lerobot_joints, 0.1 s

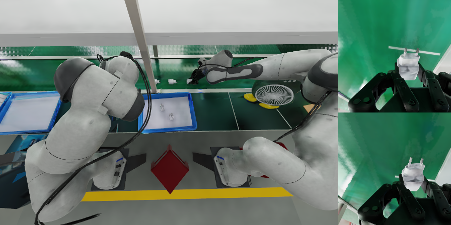R joints 138 -60 -127 -111 -39 157 -62, 632 -190 30, 13 47 -87, -99 8 -11, 39. L joints -55 57 51 -111 -22 150 -92, 633 417 18, 11 48 -87, -99 2 -12, 39. Camera 70 9 723, 36 -1 -93, -2 -100 0
{"right_j1.pos": 137.9, "right_j2.pos": -59.9, "right_j3.pos": -126.9, "right_j4.pos": -111.2, "right_j5.pos": -39.1, "right_j6.pos": 157.3, "right_j7.pos": -62.0, "right_grip.pos": 44, "left_j1.pos": -54.5, "left_j2.pos": 57.3, "left_j3.pos": 50.8, "left_j4.pos": -110.6, "left_j5.pos": -21.7, "left_j6.pos": 150.2, "left_j7.pos": -92.0, "left_grip.pos": 44}

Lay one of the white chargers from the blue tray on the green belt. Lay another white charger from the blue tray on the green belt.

{"right_j1.pos": 139.7, "right_j2.pos": -67.9, "right_j3.pos": -122.8, "right_j4.pos": -99.3, "right_j5.pos": -34.5, "right_j6.pos": 143.0, "right_j7.pos": -69.7, "right_grip.pos": 1, "left_j1.pos": -50.4, "left_j2.pos": 60.8, "left_j3.pos": 51.3, "left_j4.pos": -99.4, "left_j5.pos": -18.5, "left_j6.pos": 137.0, "left_j7.pos": -92.0, "left_grip.pos": 0}
